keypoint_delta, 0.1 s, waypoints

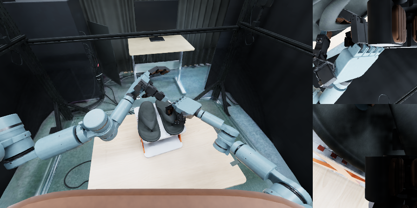R 82 557 476, -23 97 -10, 41 0 -91, 20, tips -67 -75 105, -71 -105 108, -48 -112 104, -14 -82 62, 5 -92 53. L 27 356 468, 80 58 -13, 15 2 99, 137, tips -79 49 120, -113 201 96, -88 214 91, -12 82 61, 8 92 52. Base. Camera 768, 0 68 73, 100 1 0

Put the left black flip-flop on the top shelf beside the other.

R501496500496502519511501482t494500502i494487506m492481509l500500500 L500500500500501504499500495t501501500i500499501m500499501r500500500l500500500 B500500500
